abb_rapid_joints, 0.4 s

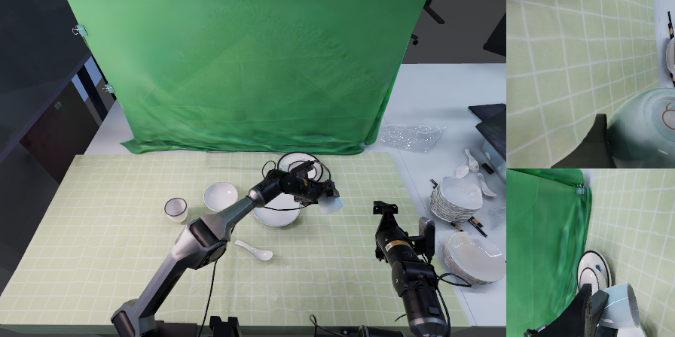R joints -8 46 -30 -6 17 79, 267 -323 220, 84 -9 -54, -55 -19 -81, 98. L joints -47 140 -133 -26 44 -35, 398 -212 136, 22 -73 -65, -8 -68 73, 65. Camera -104 -9 875, 63 4 -77, 6 -100 -1
T_ROB_R: MoveAbsJ [-7.6,46.3,-30.3,-6.0,16.7,78.8], vmax, fine, tool0;
T_ROB_R: g_MoveTo 98.2;
T_ROB_L: MoveAbsJ [-47.5,139.8,-132.8,-25.9,44.2,-35.0], vmax, fine, tool0;
T_ROB_L: g_MoveTo 65.4;

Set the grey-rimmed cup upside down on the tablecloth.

T_ROB_R: MoveAbsJ [-7.2,46.9,-30.0,-7.4,18.2,79.8], vmax, fine, tool0;
T_ROB_R: g_MoveTo 98.6;
T_ROB_L: MoveAbsJ [-50.1,142.0,-134.5,-15.9,38.0,-24.1], vmax, fine, tool0;
T_ROB_L: g_MoveTo 25.1;
